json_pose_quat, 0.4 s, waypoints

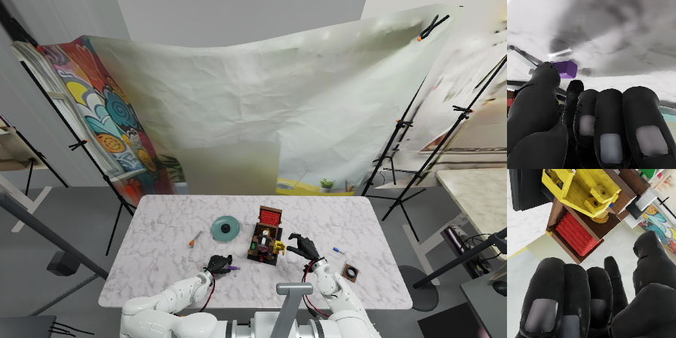R 414 -125 253, 26 97 1, -97 26 1, 32, tips 15 -131 210, 29 -160 196, 12 -122 113, 25 -126 115, 25 -115 98. L 389 187 22, -5 -71 -71, 100 -7 1, 23, tips -12 151 189, -1 171 193, -9 130 109, -4 127 98, 8 126 85. Camera -88 66 1320, 69 -1 -73, -1 -100 1
{"right": {"position": [0.414, -0.125, 0.253], "rotation": [0.561, -0.425, 0.560, 0.437], "gripper": 0.032, "thumb": [0.015, -0.131, 0.210], "index": [0.029, -0.160, 0.196], "middle": [0.012, -0.122, 0.113], "ring": [0.025, -0.126, 0.115], "little": [0.025, -0.115, 0.098]}, "left": {"position": [0.389, 0.187, 0.022], "rotation": [0.263, 0.676, 0.629, -0.278], "gripper": 0.023, "thumb": [-0.012, 0.151, 0.189], "index": [-0.001, 0.171, 0.193], "middle": [-0.009, 0.130, 0.109], "ring": [-0.004, 0.127, 0.098], "little": [0.008, 0.126, 0.085]}}

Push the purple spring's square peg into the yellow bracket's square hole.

{"right": {"rotation": [0.560, -0.425, 0.561, 0.437], "gripper": 0.030}, "left": {"position": [0.387, 0.187, 0.012], "rotation": [0.261, 0.677, 0.627, -0.284], "gripper": 0.000, "thumb": [-0.008, 0.155, 0.186], "index": [0.002, 0.163, 0.189]}}
